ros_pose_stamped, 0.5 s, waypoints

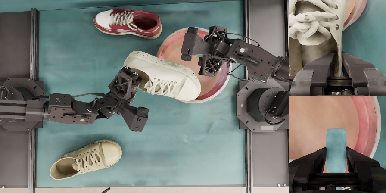R 182 -212 112, 21 15 -97, 96 -20 18, 31. L 76 7 174, 46 -57 -68, -68 27 -68, 3. Camera 4 -9 854, 3 0 -100, 0 -100 0
right_pose: {position: {x: 0.1821, y: -0.2124, z: 0.1118}, orientation: {x: 0.763, y: 0.633, z: 0.131, w: 0.009}}
right_gripper: {position: 0.0308}
left_pose: {position: {x: 0.0756, y: 0.0072, z: 0.1743}, orientation: {x: -0.457, y: 0.796, z: -0.392, w: 0.064}}
left_gripper: {position: 0.0033}

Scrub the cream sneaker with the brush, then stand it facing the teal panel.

right_pose: {position: {x: 0.1999, y: -0.1904, z: 0.0690}, orientation: {x: 0.794, y: 0.601, z: 0.071, w: -0.057}}
right_gripper: {position: 0.0000}
left_pose: {position: {x: 0.0483, y: -0.0551, z: 0.1733}, orientation: {x: -0.483, y: 0.803, z: -0.348, w: 0.016}}
left_gripper: {position: 0.0000}
